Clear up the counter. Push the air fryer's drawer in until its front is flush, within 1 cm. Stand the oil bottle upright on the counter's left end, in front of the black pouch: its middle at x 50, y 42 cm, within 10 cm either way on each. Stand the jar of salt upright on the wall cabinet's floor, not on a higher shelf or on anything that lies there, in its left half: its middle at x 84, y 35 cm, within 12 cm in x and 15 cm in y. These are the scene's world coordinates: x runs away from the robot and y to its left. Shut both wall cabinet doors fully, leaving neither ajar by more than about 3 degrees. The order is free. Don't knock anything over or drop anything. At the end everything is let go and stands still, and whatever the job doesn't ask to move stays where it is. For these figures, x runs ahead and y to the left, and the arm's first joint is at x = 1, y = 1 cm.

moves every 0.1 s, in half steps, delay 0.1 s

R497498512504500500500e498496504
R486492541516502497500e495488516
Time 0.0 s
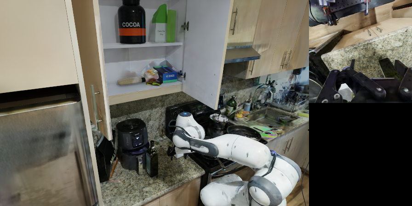C523 R537696477496599510402498483088e606626369

R469482582534504494500e490476533
R441468618550504495500e483462553
R404456632560500498500e474452572
R366446629562494504500e465446584
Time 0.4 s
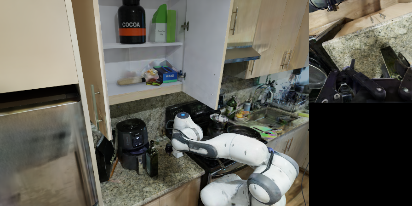C523 R533693488498596528401502484088e605624372

R334442608559486512500e459444591
R323446579551480517500e455450587
R335456550539478518500e457458577
R374468530525482514500e464470558
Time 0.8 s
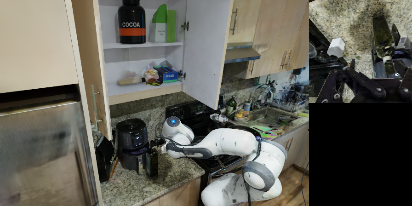C523 R511685503489582556403503477088e602618382

R423478519513490509500e474480538
R461484514506496506500
R481486511
R489486509
